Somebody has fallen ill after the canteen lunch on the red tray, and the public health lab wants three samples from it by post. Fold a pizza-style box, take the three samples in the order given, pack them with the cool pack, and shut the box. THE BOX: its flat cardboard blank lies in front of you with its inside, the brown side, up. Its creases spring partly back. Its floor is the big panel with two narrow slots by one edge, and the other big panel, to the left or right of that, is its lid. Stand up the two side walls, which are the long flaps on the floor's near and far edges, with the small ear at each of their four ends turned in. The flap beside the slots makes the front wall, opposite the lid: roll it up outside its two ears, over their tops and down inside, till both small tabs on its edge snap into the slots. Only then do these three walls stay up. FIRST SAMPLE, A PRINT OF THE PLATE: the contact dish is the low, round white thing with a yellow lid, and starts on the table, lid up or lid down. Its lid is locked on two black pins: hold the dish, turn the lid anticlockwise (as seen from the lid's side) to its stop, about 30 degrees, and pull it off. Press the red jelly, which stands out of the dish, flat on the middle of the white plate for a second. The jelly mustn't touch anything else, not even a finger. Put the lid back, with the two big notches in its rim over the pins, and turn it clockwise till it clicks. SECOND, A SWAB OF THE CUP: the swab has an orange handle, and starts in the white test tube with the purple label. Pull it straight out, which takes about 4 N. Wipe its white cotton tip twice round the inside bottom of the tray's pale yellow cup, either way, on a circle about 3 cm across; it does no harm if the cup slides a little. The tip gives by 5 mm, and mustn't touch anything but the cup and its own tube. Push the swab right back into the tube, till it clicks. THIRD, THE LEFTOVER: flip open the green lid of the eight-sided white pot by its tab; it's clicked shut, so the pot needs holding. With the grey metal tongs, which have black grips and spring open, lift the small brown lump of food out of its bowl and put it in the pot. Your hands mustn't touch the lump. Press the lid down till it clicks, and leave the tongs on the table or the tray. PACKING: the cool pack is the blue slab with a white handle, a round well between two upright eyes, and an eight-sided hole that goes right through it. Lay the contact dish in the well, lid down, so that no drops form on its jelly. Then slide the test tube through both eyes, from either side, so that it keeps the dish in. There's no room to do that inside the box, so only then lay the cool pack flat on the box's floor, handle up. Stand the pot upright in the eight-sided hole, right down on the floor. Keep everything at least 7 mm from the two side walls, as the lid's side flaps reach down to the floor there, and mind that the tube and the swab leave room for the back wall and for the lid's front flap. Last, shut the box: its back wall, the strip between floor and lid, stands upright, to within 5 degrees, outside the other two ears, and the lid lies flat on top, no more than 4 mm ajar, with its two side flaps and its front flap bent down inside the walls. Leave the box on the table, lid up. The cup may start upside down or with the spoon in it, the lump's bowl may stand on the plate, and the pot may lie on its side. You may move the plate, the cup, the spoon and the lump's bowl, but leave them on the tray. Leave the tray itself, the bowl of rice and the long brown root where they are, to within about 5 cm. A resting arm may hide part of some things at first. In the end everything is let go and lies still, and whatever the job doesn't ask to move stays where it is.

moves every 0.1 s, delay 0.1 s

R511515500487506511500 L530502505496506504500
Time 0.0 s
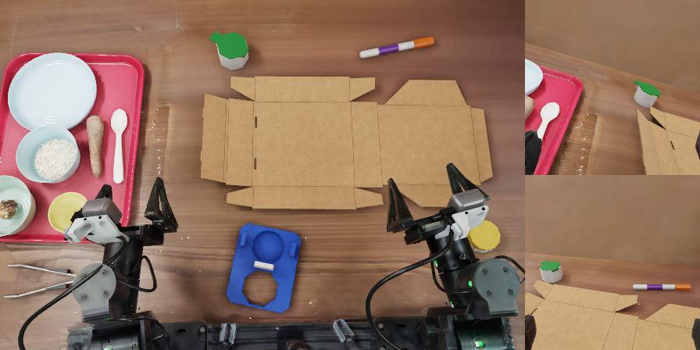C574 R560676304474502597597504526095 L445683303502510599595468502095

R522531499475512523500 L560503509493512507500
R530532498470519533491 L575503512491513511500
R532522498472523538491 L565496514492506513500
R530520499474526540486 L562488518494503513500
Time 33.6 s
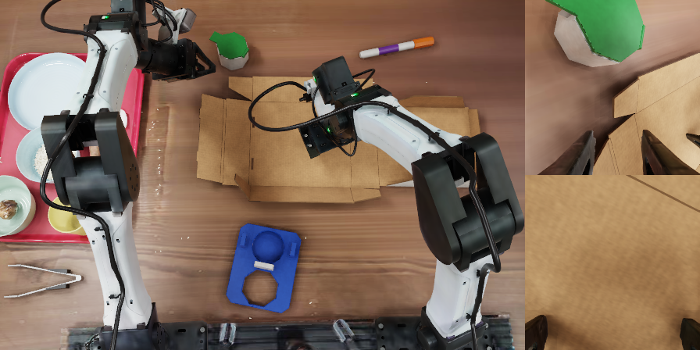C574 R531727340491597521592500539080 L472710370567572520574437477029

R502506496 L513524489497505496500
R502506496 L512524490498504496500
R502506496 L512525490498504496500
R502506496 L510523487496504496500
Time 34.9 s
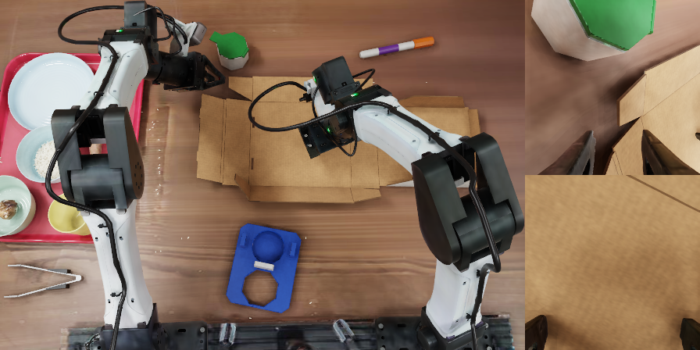C574 R531727340491597521592500539080 L476717368571569516570434474029

R502506496
R502506496
R502506496
R502506496
R502506496
R502506496
R502506496
R502506496
R502506496
R502506496
R502506496
R502506496
R502506496
R502506496 L503501502
R502506496 L507504503
R502506496 L506504502
R502506496 L505504500
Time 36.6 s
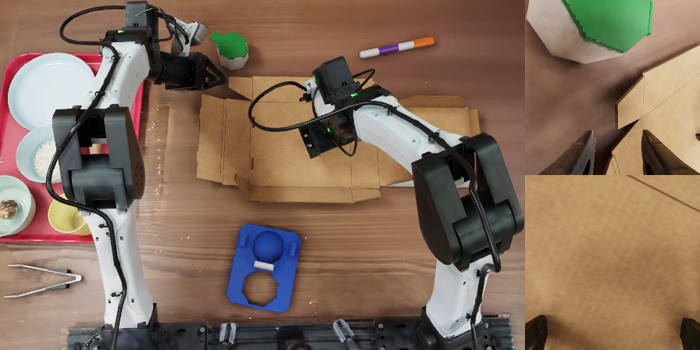C574 R531727340491597521592500539080 L477717368571568517570434472029

R502506496 L505508500
R502506496 L507511501
R502506496 L510514501
R502506496 L511516500497498500500
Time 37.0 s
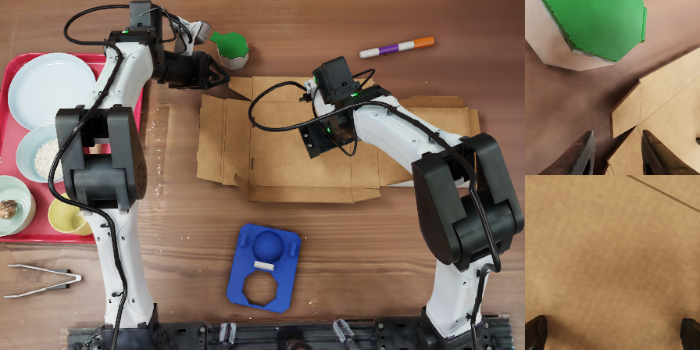C574 R531727340491597521592500539080 L478717369571568518570434471029

R502506496 L511519500496498500500
R502506496 L509521498495498500500
R502506496 L506518498495498501500
R502506496 L503515498496499501500
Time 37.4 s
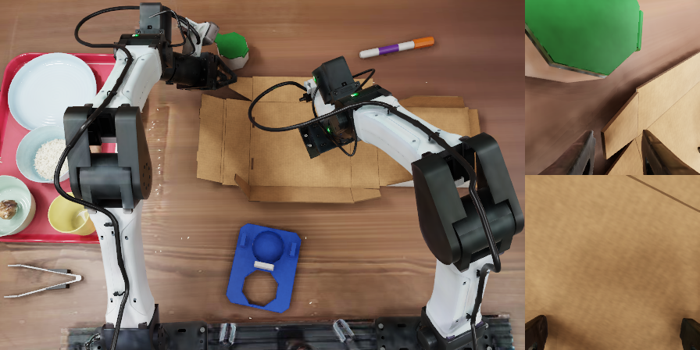C574 R531727340491597521592500539080 L482719370572567519569434471029

R502506496 L502511498496499501500
R502506496 L502510498497499501500
R502506496 L502507498497499501485
R502506496 L503505497497499501485
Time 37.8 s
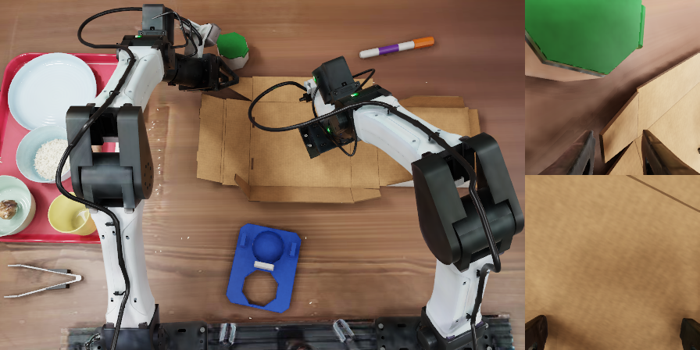C574 R531727340491597521592500539080 L482720369572567518569434472026

R502506496 L504502496498499501485
R502506496 L505498494499499501492
R502506496 L507492494501499501490
R502506496 L509488494502499501493
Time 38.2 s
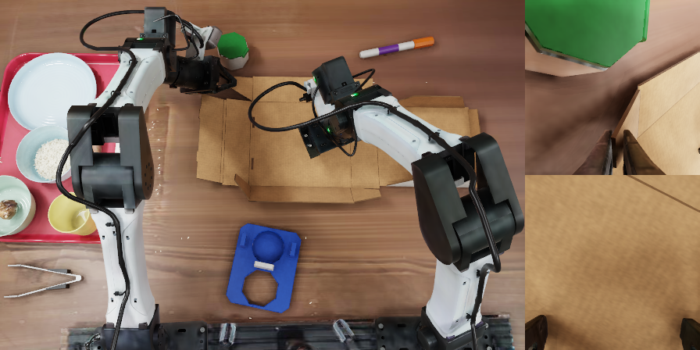C574 R531727340491597521592500539080 L483721369572567518569433473007

R502506496 L509488492508498506495
R502506496 L506494492515496511500
R502506496 L504496491518493515500
R502506496 L505496490517491516500
